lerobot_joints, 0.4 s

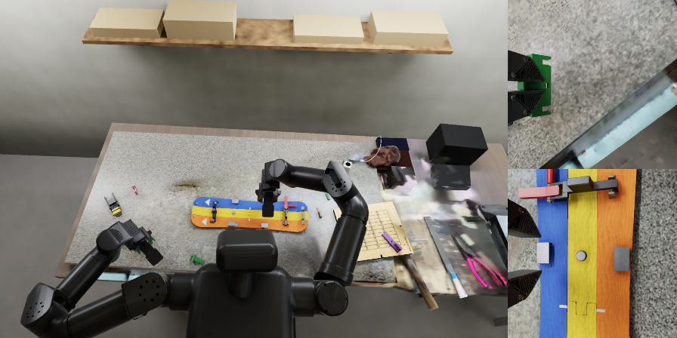R joints 74 -158 -54 -87 13 -21 52, 479 -70 69, 17 0 -99, 0 100 0, 39. L joints -108 116 -127 -132 -40 -16 -69, 248 446 64, 16 17 -97, -75 66 -1, 10. Camera -151 -37 1344, 53 2 -85, 5 -100 0
{"right_j1.pos": 74.4, "right_j2.pos": -158.2, "right_j3.pos": -54.0, "right_j4.pos": -87.1, "right_j5.pos": 12.7, "right_j6.pos": -21.1, "right_j7.pos": 52.0, "right_grip.pos": 38, "left_j1.pos": -107.8, "left_j2.pos": 115.6, "left_j3.pos": -126.8, "left_j4.pos": -131.7, "left_j5.pos": -40.4, "left_j6.pos": -15.7, "left_j7.pos": -69.5, "left_grip.pos": 10}

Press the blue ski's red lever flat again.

{"right_j1.pos": 75.7, "right_j2.pos": -159.1, "right_j3.pos": -53.5, "right_j4.pos": -85.4, "right_j5.pos": 13.5, "right_j6.pos": -21.0, "right_j7.pos": 51.0, "right_grip.pos": 43, "left_j1.pos": -107.8, "left_j2.pos": 115.6, "left_j3.pos": -126.8, "left_j4.pos": -131.7, "left_j5.pos": -40.4, "left_j6.pos": -15.7, "left_j7.pos": -69.5, "left_grip.pos": 0}
